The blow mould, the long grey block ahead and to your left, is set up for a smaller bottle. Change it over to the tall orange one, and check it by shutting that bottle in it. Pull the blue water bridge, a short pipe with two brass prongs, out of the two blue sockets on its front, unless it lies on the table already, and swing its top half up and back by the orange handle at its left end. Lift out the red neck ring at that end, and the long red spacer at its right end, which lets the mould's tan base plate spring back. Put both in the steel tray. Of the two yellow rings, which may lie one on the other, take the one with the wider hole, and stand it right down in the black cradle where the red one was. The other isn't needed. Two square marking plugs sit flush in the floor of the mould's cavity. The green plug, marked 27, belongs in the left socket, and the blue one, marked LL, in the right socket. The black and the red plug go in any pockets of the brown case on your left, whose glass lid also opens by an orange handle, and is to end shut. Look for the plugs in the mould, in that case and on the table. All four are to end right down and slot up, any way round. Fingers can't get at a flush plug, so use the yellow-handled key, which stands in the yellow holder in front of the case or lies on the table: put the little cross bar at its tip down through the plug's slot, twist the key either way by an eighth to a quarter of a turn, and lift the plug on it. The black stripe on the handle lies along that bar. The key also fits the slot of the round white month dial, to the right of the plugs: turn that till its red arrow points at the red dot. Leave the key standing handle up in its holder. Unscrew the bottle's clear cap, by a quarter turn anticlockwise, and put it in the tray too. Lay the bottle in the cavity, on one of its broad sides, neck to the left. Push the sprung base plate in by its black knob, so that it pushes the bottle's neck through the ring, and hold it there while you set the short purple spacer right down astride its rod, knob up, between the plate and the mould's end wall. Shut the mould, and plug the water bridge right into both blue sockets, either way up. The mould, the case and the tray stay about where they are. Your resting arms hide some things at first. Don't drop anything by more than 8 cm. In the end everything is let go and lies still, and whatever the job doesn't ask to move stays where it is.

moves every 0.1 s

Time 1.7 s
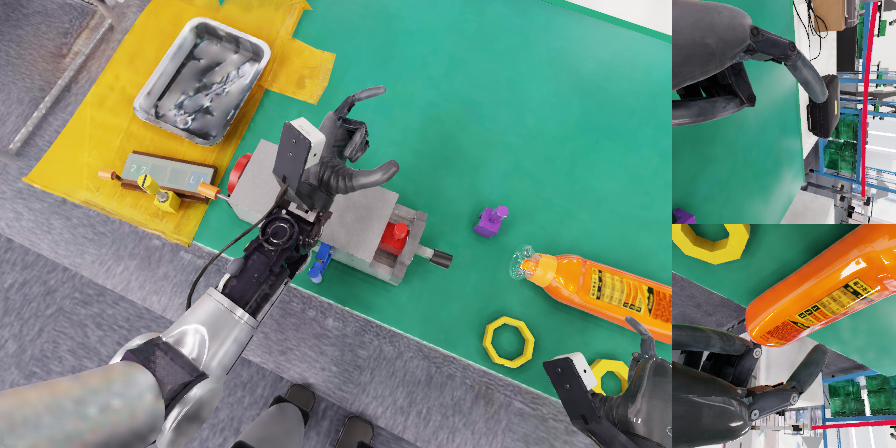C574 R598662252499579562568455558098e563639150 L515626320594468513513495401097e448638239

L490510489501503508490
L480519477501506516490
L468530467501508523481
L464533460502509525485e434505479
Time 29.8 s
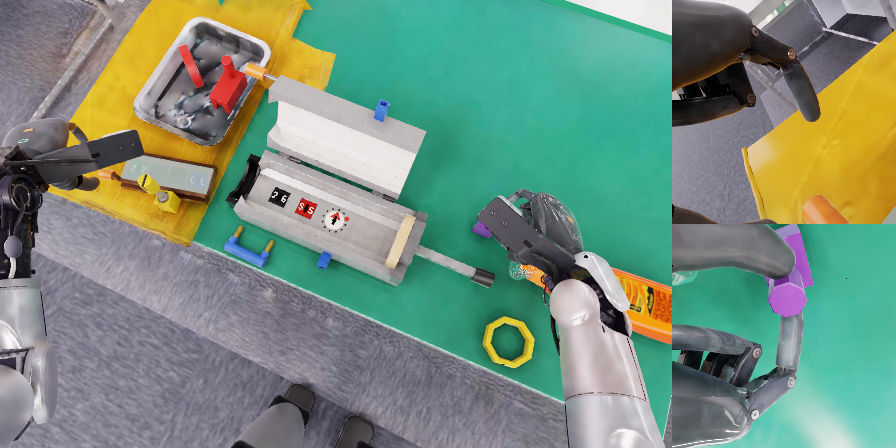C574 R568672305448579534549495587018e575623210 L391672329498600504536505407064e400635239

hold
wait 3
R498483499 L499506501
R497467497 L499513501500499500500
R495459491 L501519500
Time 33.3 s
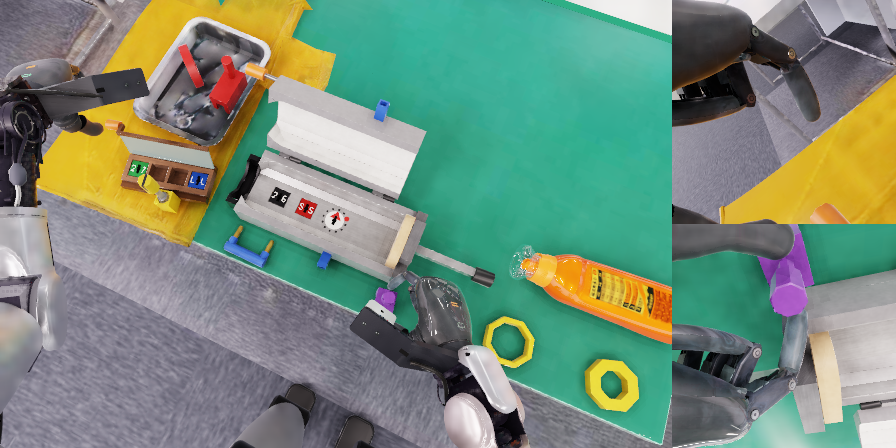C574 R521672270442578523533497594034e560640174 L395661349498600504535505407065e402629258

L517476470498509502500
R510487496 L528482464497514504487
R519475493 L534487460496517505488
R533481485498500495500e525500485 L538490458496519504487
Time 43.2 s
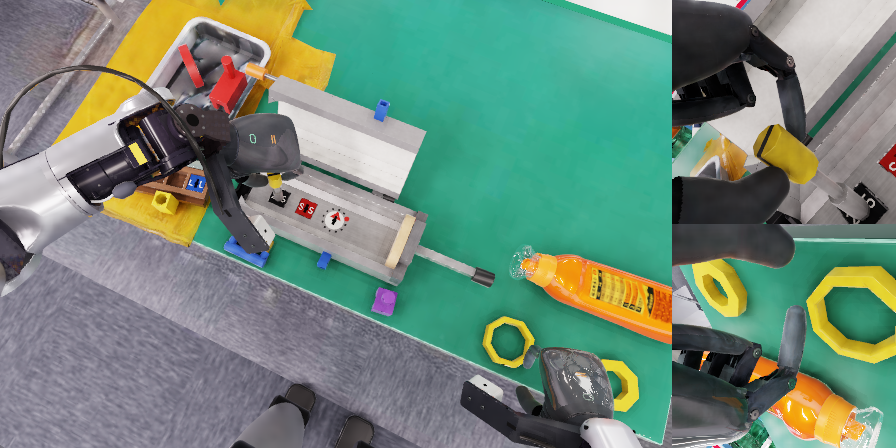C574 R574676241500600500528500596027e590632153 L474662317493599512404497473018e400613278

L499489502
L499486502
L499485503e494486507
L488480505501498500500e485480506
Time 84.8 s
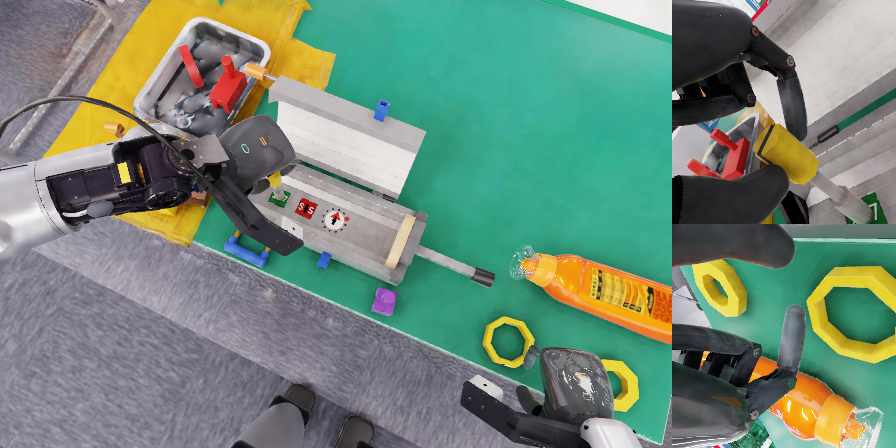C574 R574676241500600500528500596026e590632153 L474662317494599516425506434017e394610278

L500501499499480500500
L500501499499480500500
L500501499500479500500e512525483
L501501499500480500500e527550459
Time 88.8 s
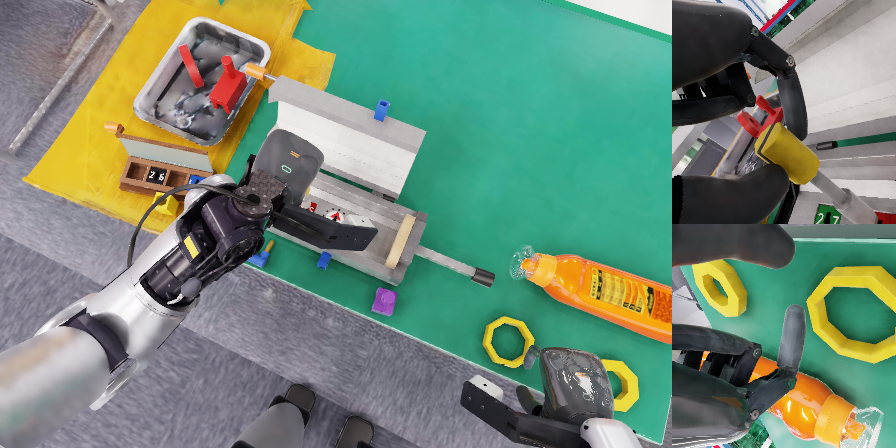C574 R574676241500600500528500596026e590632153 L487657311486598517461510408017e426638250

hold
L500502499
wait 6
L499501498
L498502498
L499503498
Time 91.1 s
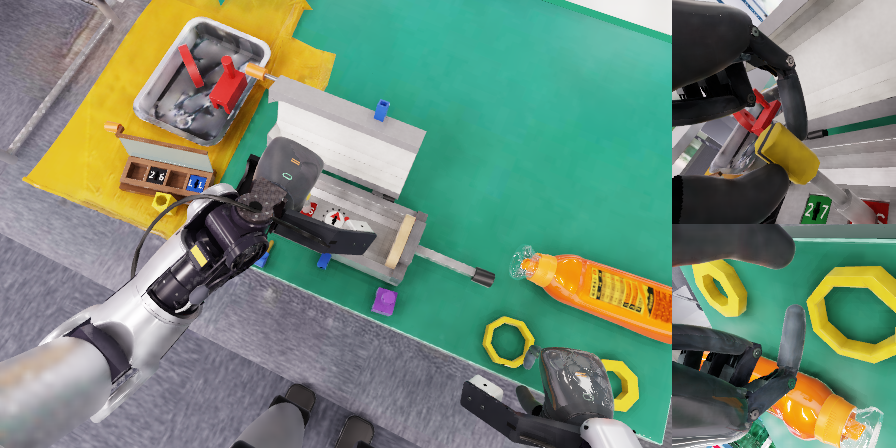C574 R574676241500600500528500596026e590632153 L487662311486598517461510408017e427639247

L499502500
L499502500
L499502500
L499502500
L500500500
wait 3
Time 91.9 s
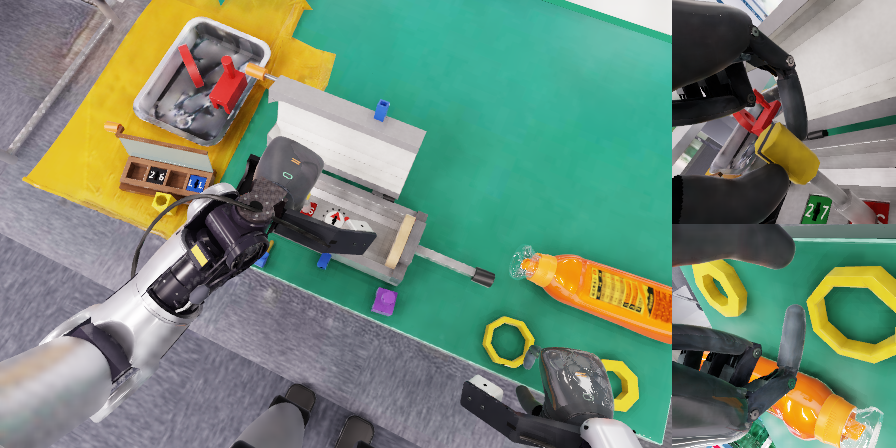C574 R574676241500600500528500596026e590632153 L487662311486598517461510408017e427639247

L500500500498510500500
L499500500495521501500
L497500500494525502500
L497500500495525503500
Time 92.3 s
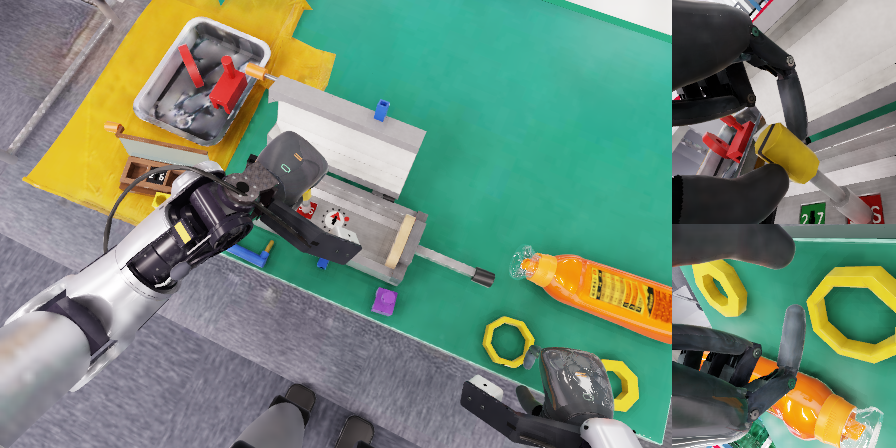C574 R574676241500600500528500596026e590632153 L487662311490598514437504422017e419634257

L497500501495525504500
L496500501494524504500
L495501501495524505500
L495501501496524506500
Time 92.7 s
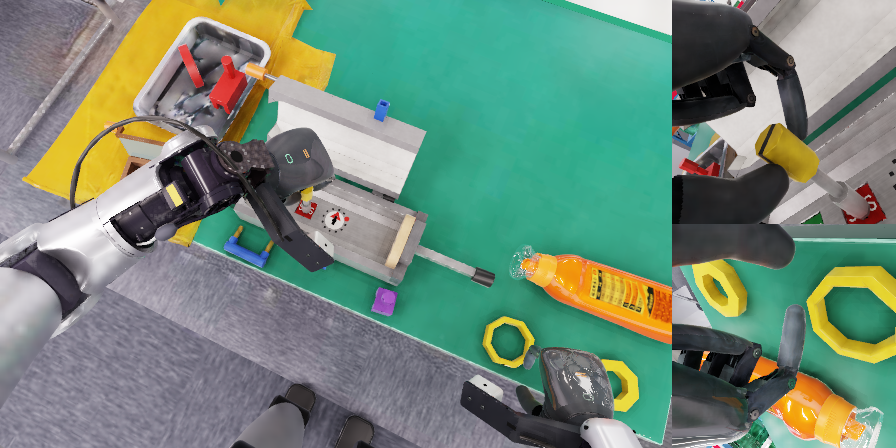C574 R574676241500600500528500596026e590632153 L487661311490599511413496450017e412625271

L495501502499524503500
L495501503501524500500
L496501503501514500500e491483514
L496500502501503501500e495491507
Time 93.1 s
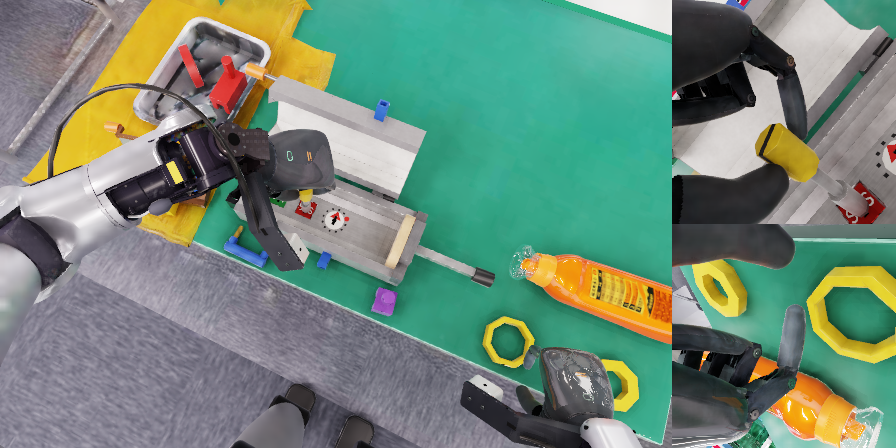C574 R574676241500600500528500596026e590632153 L487662311493599513403496474017e408618278

L497500502
L497501502
L497501502
L497501502
L497501502
L497500502
L497500502
L497501502501499497500
L497501502501499494500
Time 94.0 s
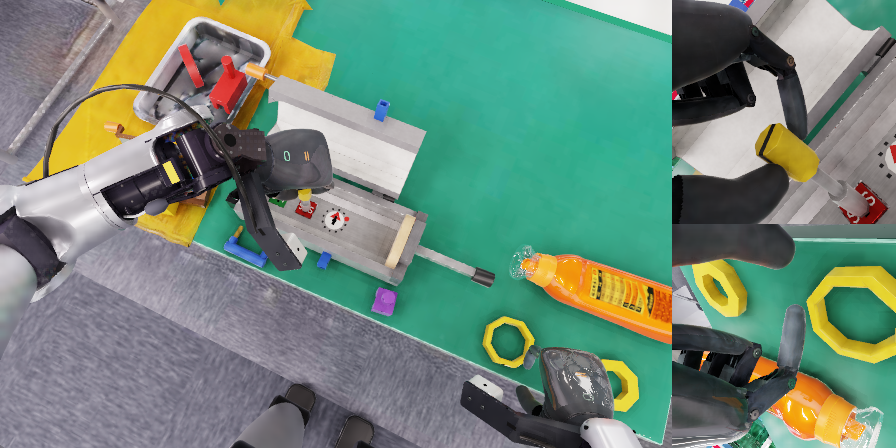C574 R574676241500600500528500596026e590632153 L486662311494599514403498474017e407618278

L497501501501499493500
L498501501501500494500
L499501500501500497500e494496501
Le497496503
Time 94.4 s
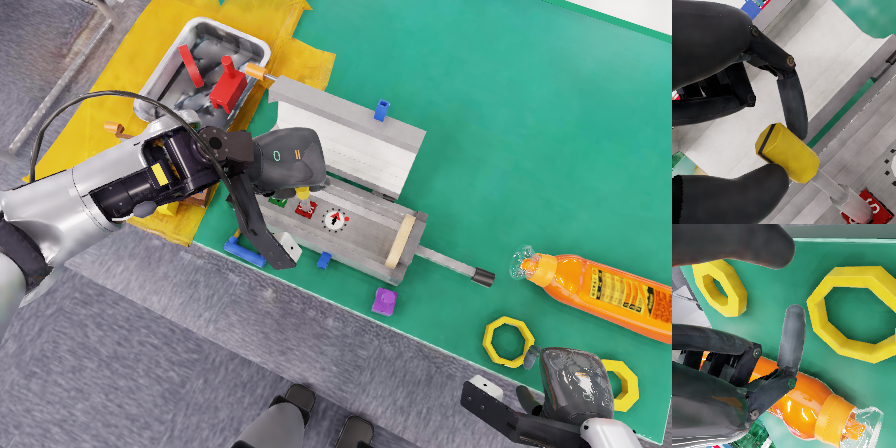C574 R574676241500600500528500596026e590632153 L485662312502599515404506473017e404618277

hold
hold
hold
L501498499
L501496499
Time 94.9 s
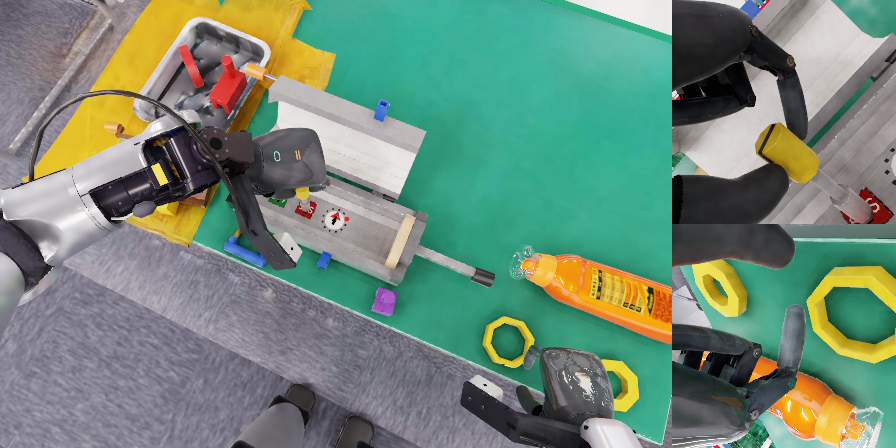C574 R574676241500600500528500596026e590632153 L485662311501599516404506474017e404617277

L501492500
L501488500
L501484501
L502483501e497490508
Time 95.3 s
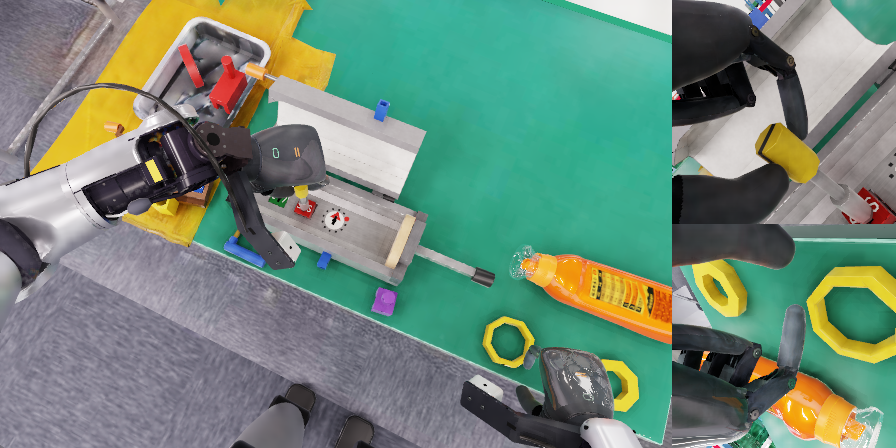C574 R574676241500600500528500596026e590632153 L485658311501599515404505473017e403615278

L500474501501501496500e491487507
L498465502501501493500
L475474508501497494500
L453488511501495498500
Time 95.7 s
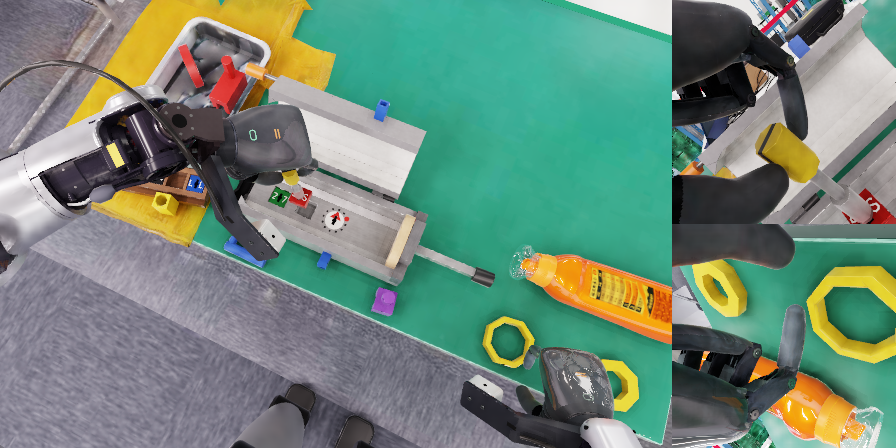C574 R574676241500600500528500596026e590632153 L479648313508598516405512472017e395610278

L440498512500493501500
L440499512500492501500
L439500513500492502500
L440501512500493502500
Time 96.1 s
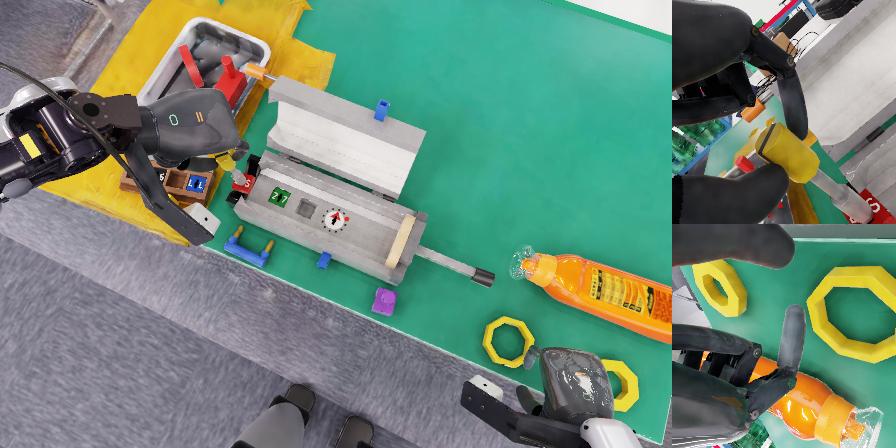C574 R574676241500600500528500596026e590632153 L455647318505598518408512461017e379599271

L439501512500493502500
L439501512500492503500
L445501511500493503500
L451500510500494502500
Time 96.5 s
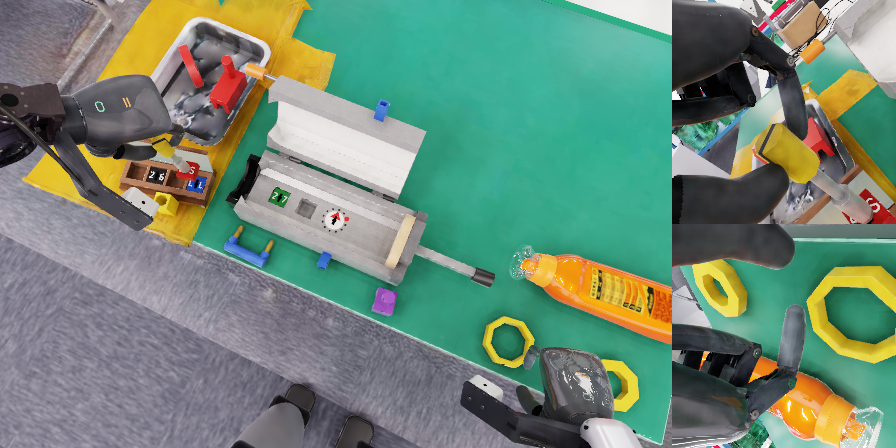C574 R574676241500600500528500596026e590632153 L432647323501598518413510452017e370586266

L469503505499500502500
L485505502497505503500
L498515501498504500500
L503524502
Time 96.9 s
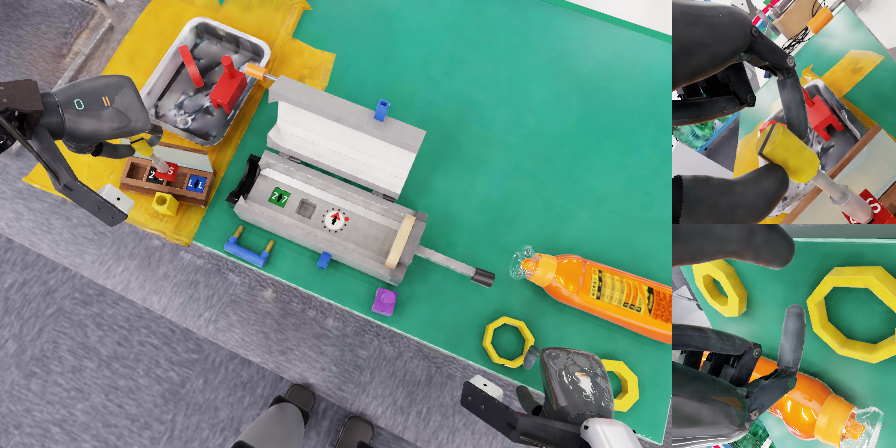C574 R574676241500600500528500596026e590632153 L424652325498599516411506455017e369585266

L504517499
L505504499e502501503
L503498501e501496503
L502497502
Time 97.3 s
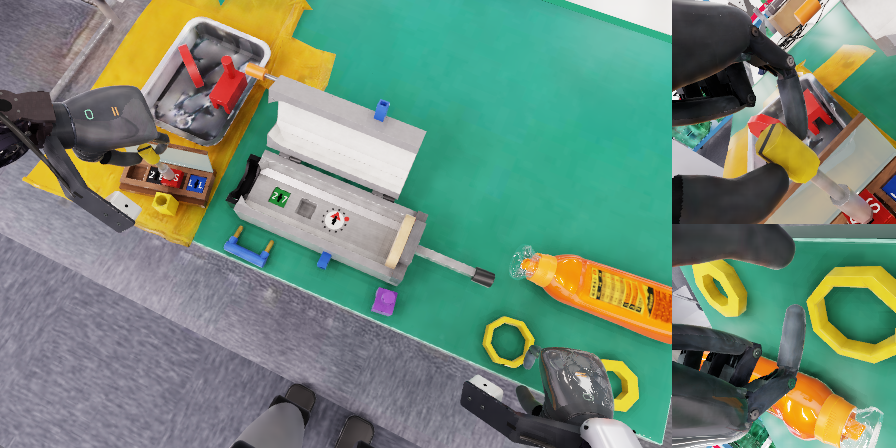C574 R574676241500600500528500596026e590632153 L425655324499599516411506455017e370587267

L502497502
L502498501
L502498501
L502498501
L502498501
L502499501
hold
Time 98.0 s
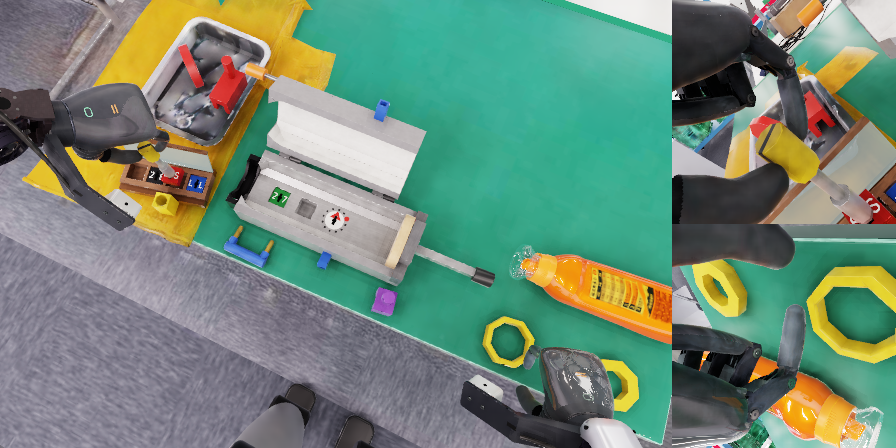C574 R574676241500600500528500596026e590632153 L425654324499599516411506455017e370587267

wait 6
L500501499
L501502498500499500500
L501503498
L500504498
L500505499
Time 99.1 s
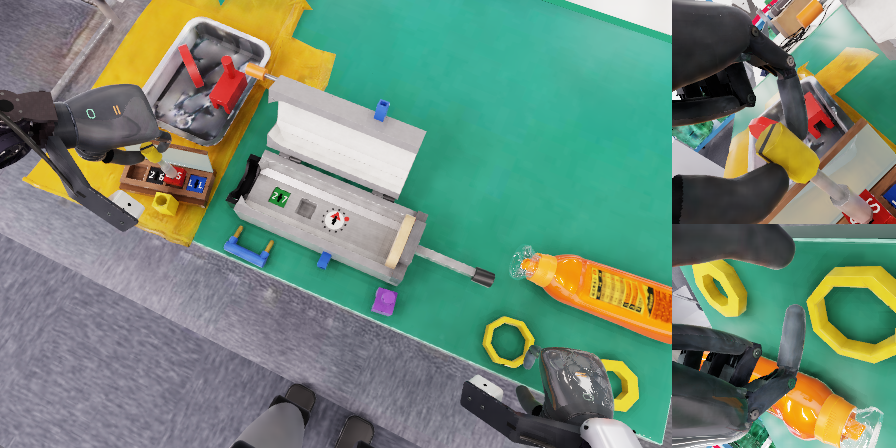C574 R574676241500600500528500596026e590632153 L426655324499599516411507455017e370588267

L499506499
L500505499
L500505499
L500504499
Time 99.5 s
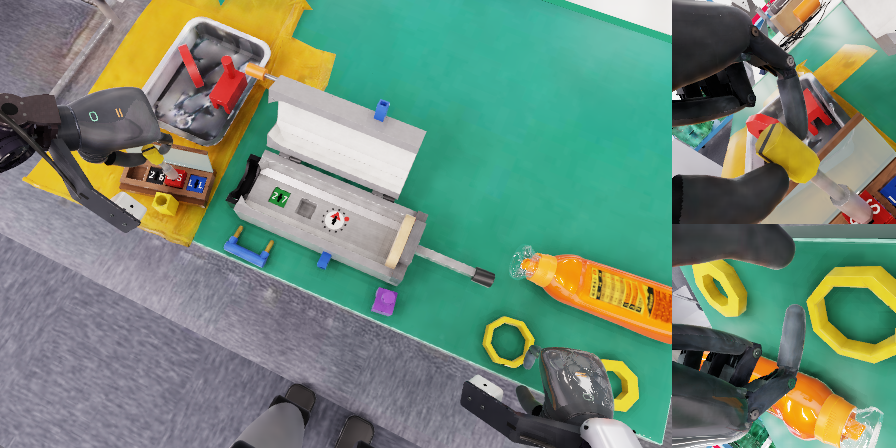C574 R574676241500600500528500596026e590632153 L426657324499599516411507454017e371589267

L500504500
L500504500
L500504499e501497503
L500504499e501496504
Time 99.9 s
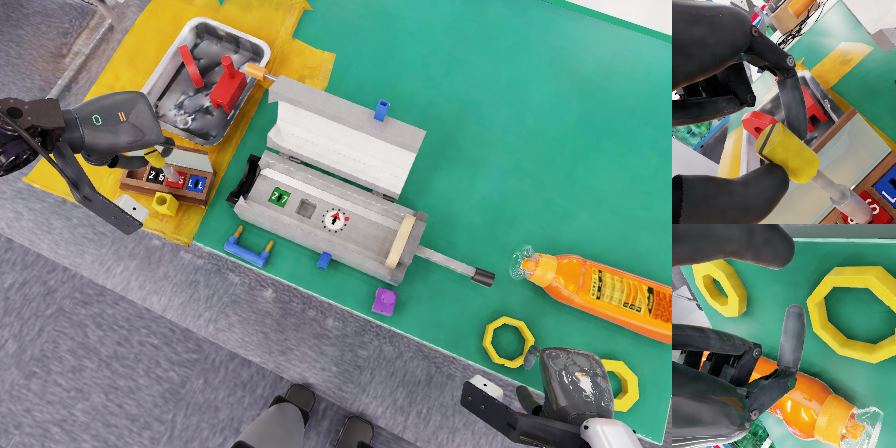C574 R574676241500600500528500596026e590632153 L426659324499599516411507455017e371590267

L499502501
L499502501
L500504500
L500505500
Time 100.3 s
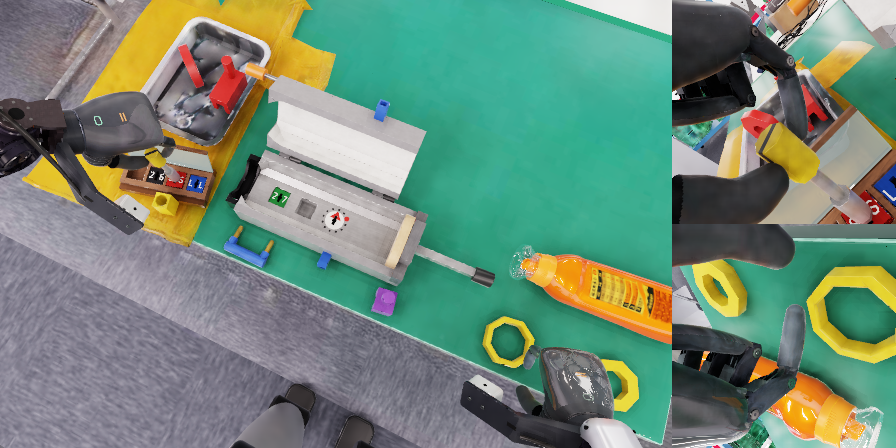C574 R574676241500600500528500596026e590632153 L426659324499599516411507455017e372590268

L500504500
L500504499
L500504499
L500503499
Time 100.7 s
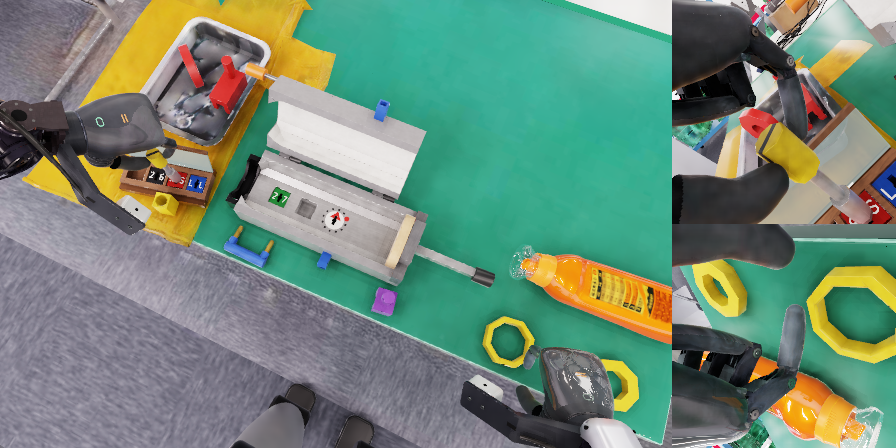C574 R574676241500600500528500596026e590632153 L426661325499599516411507455017e372590268

L500502499
L500500500
hold
hold
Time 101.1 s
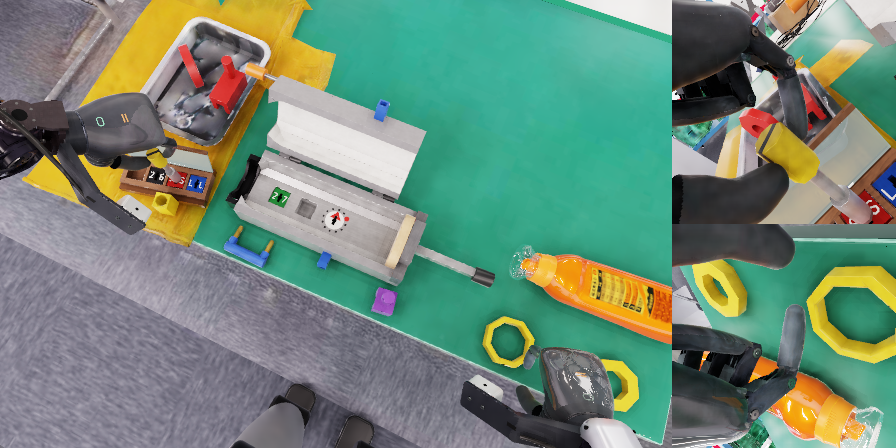C574 R574676241500600500528500596026e590632153 L426661325499599516411507454017e372590267

hold
L500500499500490500500
L500500499500479500500
L500501498500476500500
L500501498500477500500
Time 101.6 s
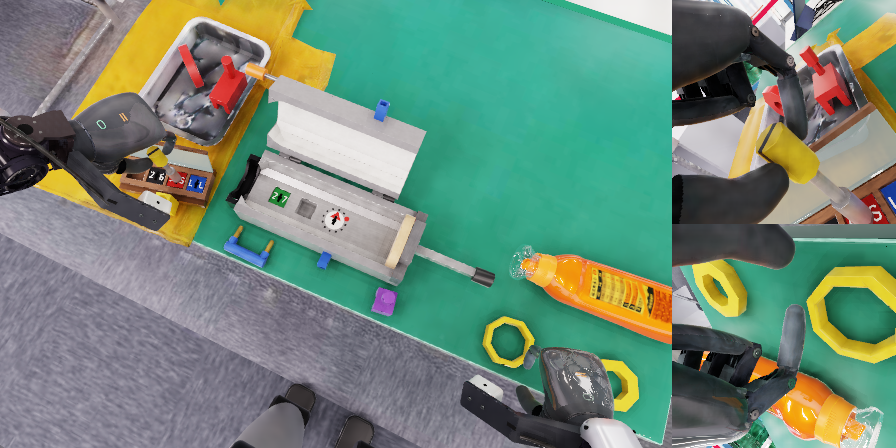C574 R574676241500600500528500596026e590632153 L426661325495599516428508431017e370588266

L500500497500477500500
L500500497499476501500
L501501497499476501500
L502501497500477500500
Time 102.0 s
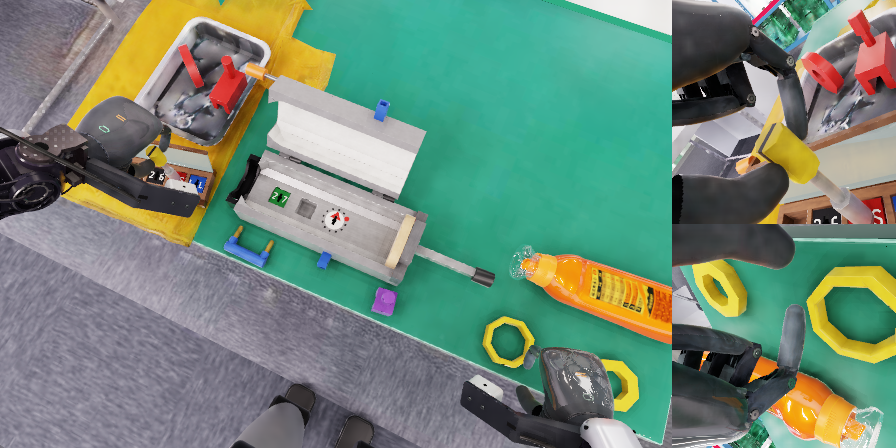C574 R574676241500600500528500596026e590632153 L426660325489599513458507410017e370589265

L502501497500477499500
L502501498499476499500
L502500498499487500500
L502498499
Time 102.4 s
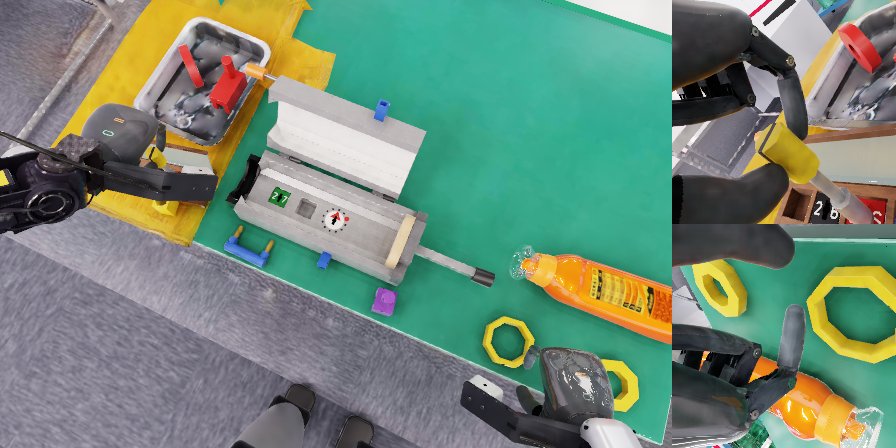C574 R574676241500600500528500596026e590632153 L427661325487599509482507402017e371593265

L501495500
L500493500e498501497
L500491500e498501495
L500493498
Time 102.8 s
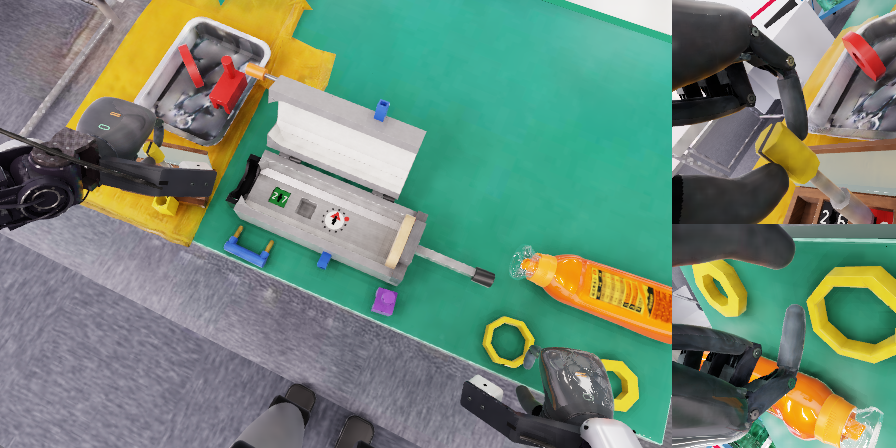C574 R574676241500600500528500596026e590632153 L427657325487599510482507402017e371594263

L501485498
L500476498
L515487493e520569465
L529504487e540588466
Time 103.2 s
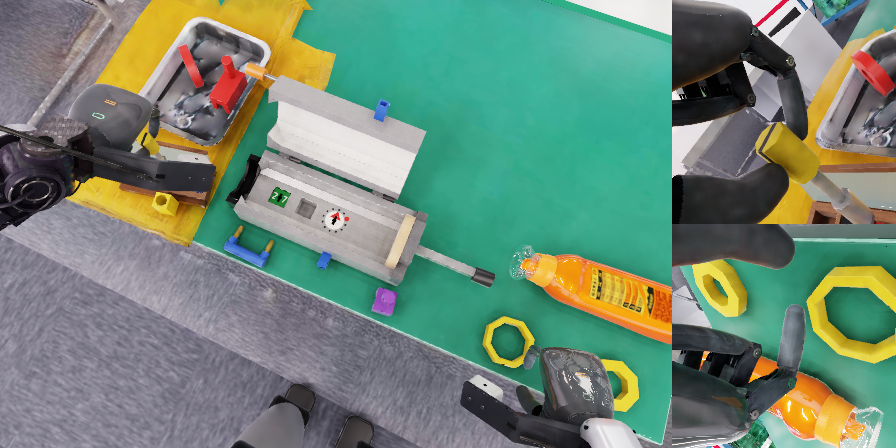C574 R574676241500600500528500596026e590632153 L429651324483598510480507402017e373605257

L530517488499498495500
L520520497501499495500
L506515498
L502505498e507509495
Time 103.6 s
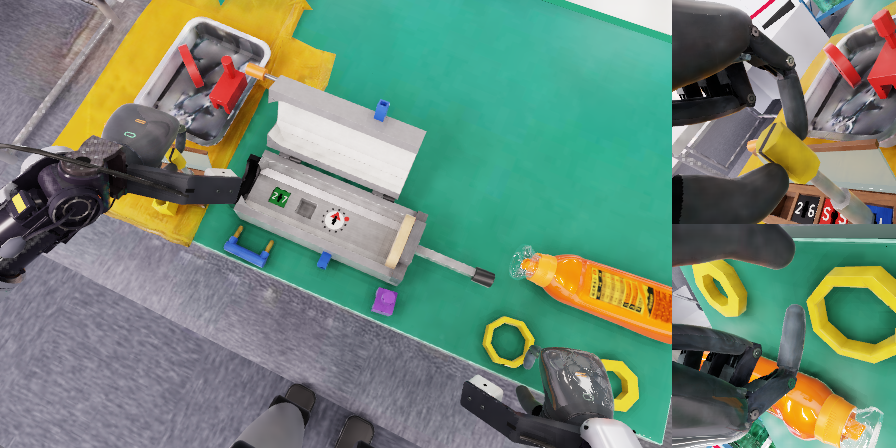C574 R574676241500600500528500596026e590632153 L436657322487599510482508402017e382619251

Le506507496
hold
hold
hold
L500501498501499501500
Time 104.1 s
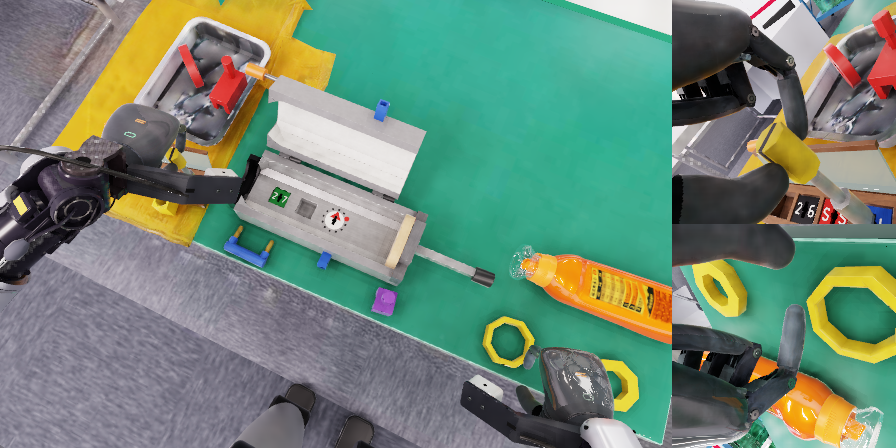C574 R574676241500600500528500596026e590632153 L436657322487599511482508402017e383620250

L500502497503499501500
L500504497
L500505498e512514489
L500504499e516517488
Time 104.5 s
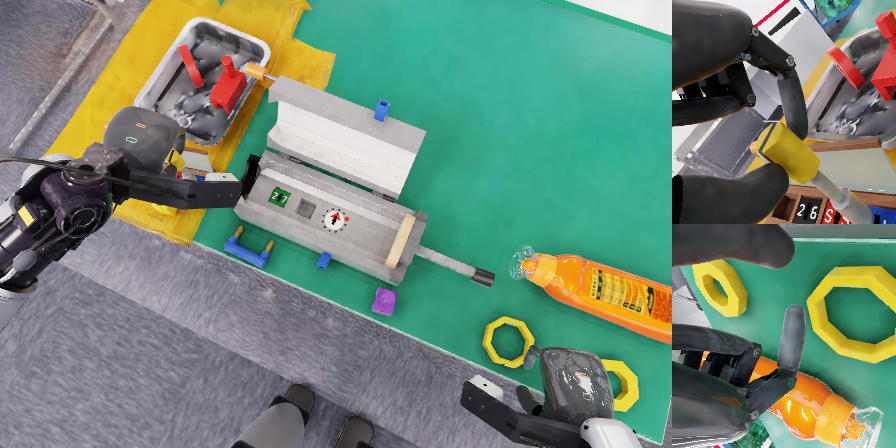C574 R574676241500600500528500596026e590632153 L436658322486598513482511402017e385623248

L502505499
L500504500
L500504500
L500504500e513512492
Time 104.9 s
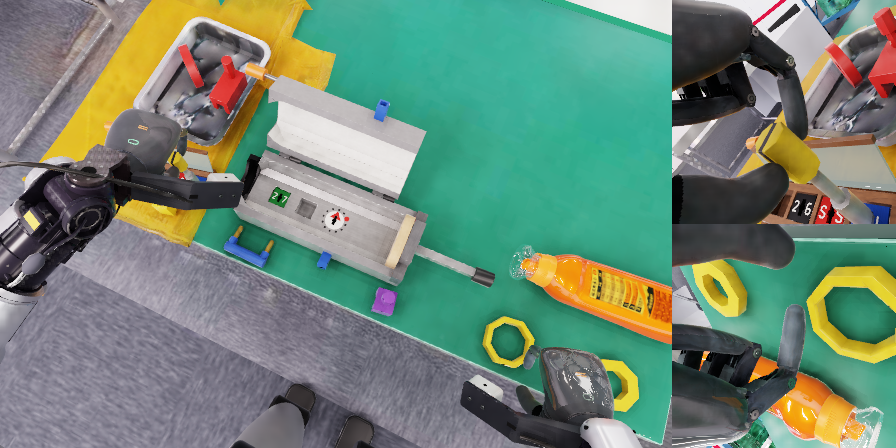C574 R574676241500600500528500596026e590632153 L436659322487598513483511402017e387625246

L500504500e516514490
L501504500
L501503500
L500503500
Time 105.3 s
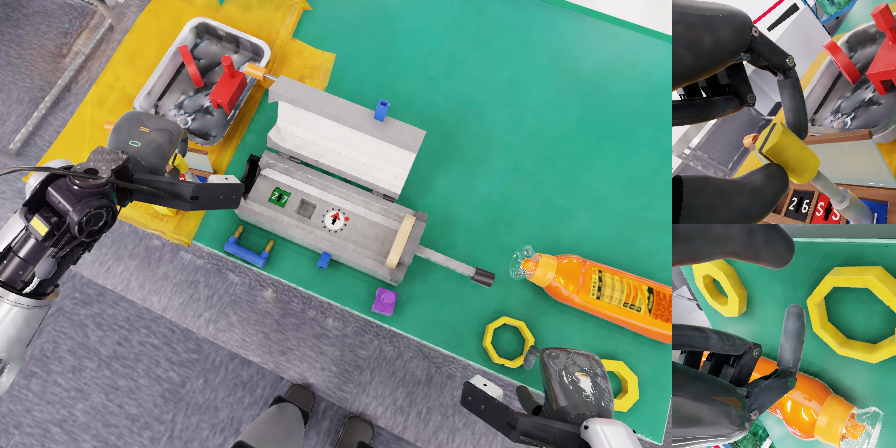C574 R574676241500600500528500596026e590632153 L436660322486598513483510402017e391628243

L500504500e510507495
L500503500e510507495
L501502500
hold
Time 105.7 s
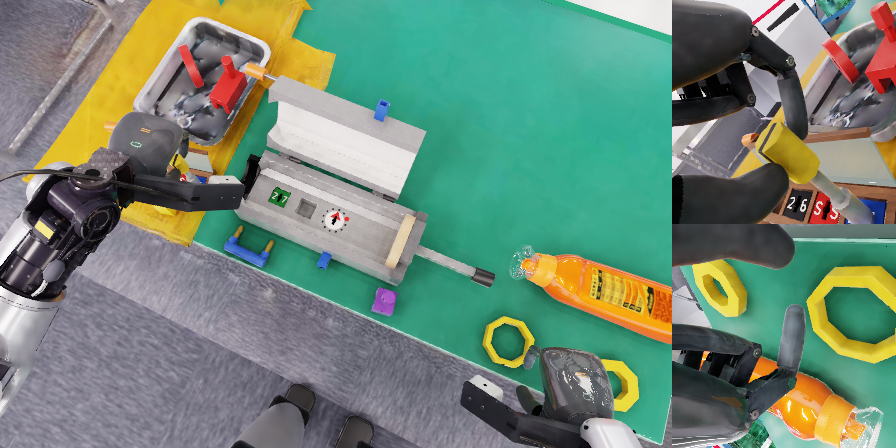C574 R574676241500600500528500596026e590632153 L436661322486598513483511402016e392629242

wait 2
L500501500500510500500
L499501500500520500500
L497501499500524501500
L496501499500525502500
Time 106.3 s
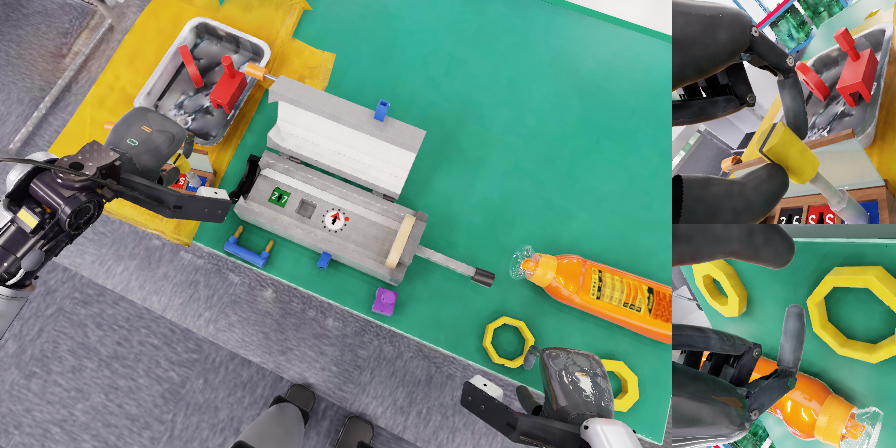C574 R574676241500600500528500596026e590632153 L437661322492598517456511411016e384623246

L496501500500525502500
L496501500499524502500
L496501501500524502500
L496501501500524501500
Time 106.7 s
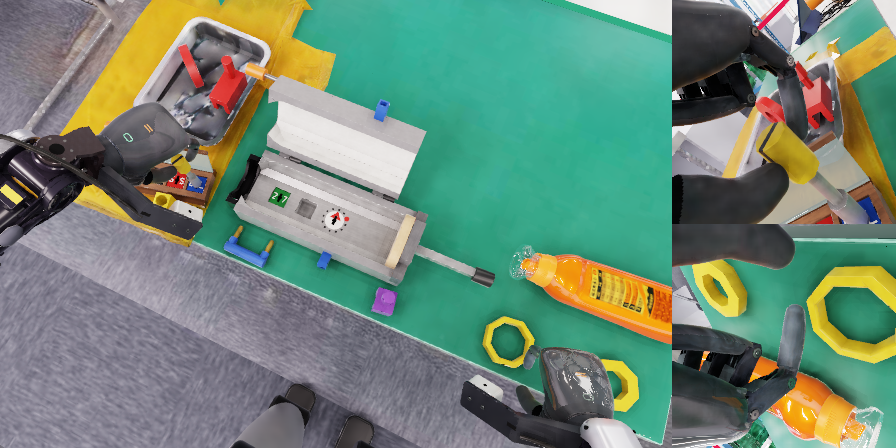C574 R574676241500600500528500596026e590632153 L436661322498598519427511433016e377613253

L496500502500524501500
L496500502500524502500
L497499502500513502500e495480518
L497497503e493481512
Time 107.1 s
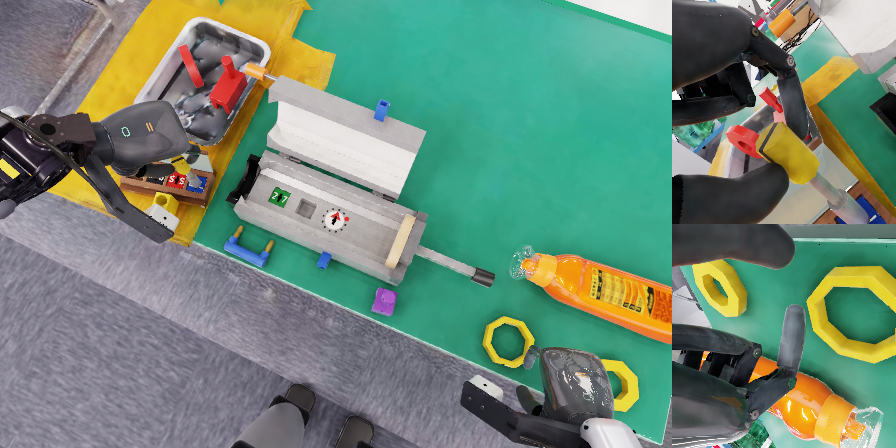C574 R574676241500600500528500596026e590632153 L436661322502598518412510453016e376607260

L497492502
L499488502
L499486502
L499485501e492480506
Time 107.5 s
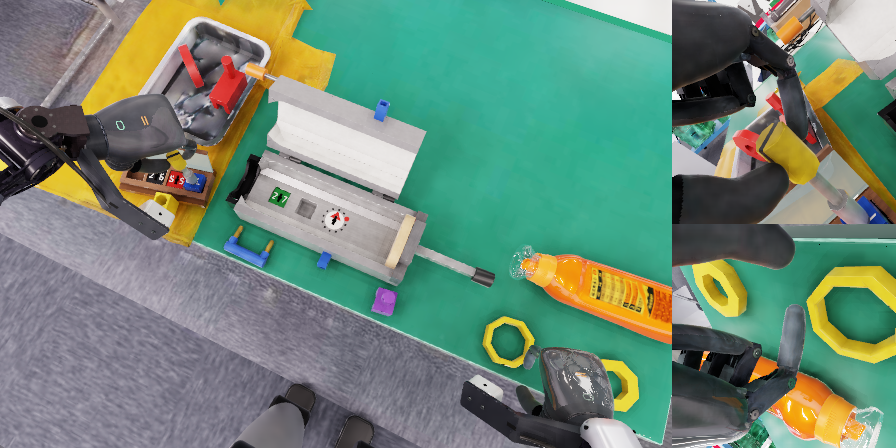C574 R574676241500600500528500596026e590632153 L436657322502598518412510453016e374603261

L508481498501501499500e493480508
L516477496
L535479492501504497500
L550481490501506496500
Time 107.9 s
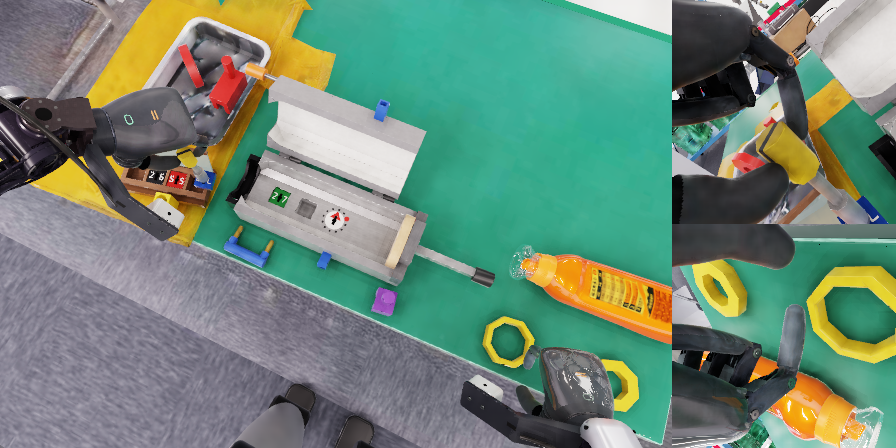C574 R574676241500600500528500596026e590632153 L442650320503598518411511455016e374599264

L559488488501507497500
L561492489501508498500
L562495489501508499500e537520522
L562495489501508499500e540517523
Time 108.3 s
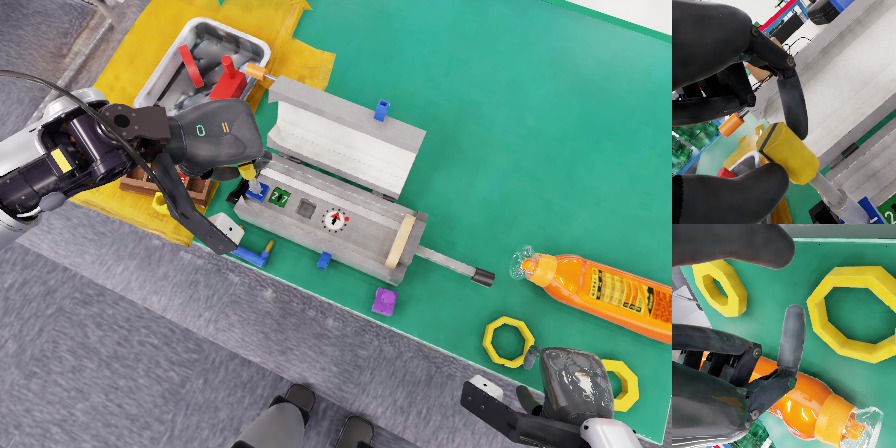C574 R574676241500600500528500596026e590632153 L466649315506598517408511464016e386609271

L556499490501507500500
L552504491501506501500
L532515495501504501500
L515522498
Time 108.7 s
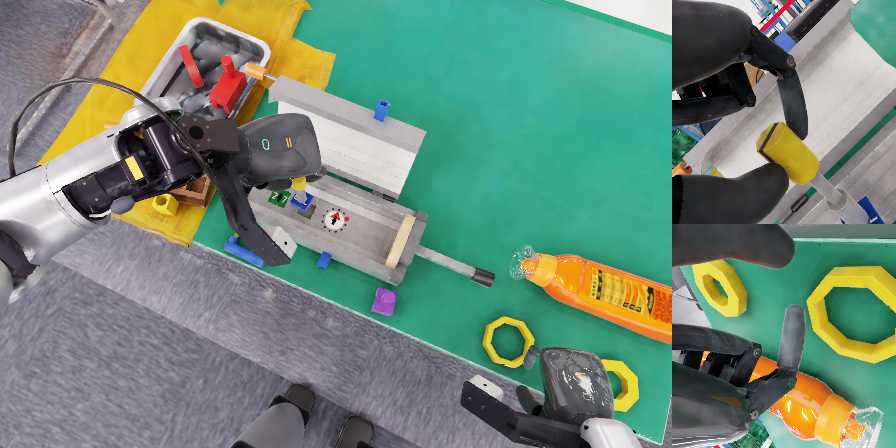C574 R574676241500600500528500596026e590632153 L485653312506598518405511472016e401616277

L503517499
L501506498
hold
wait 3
L500501499499493498500
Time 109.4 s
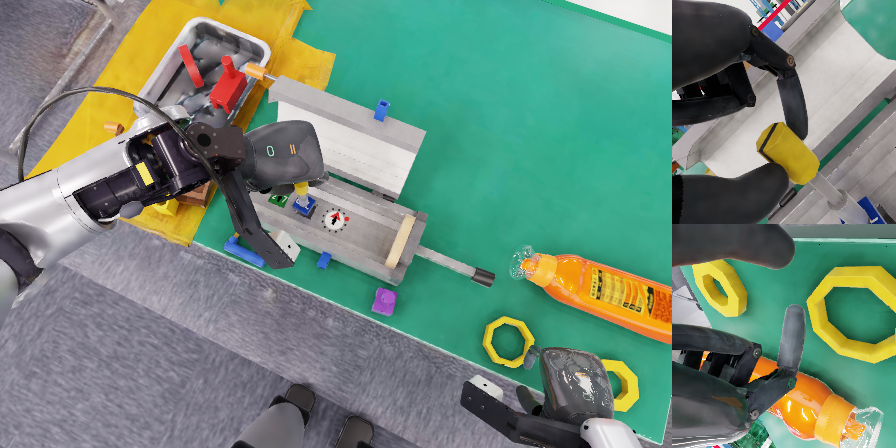C574 R574676241500600500528500596026e590632153 L485655312506598518405511470016e402617276

L499502498497487496500
L500504495497492497500
L500504496
L500503498
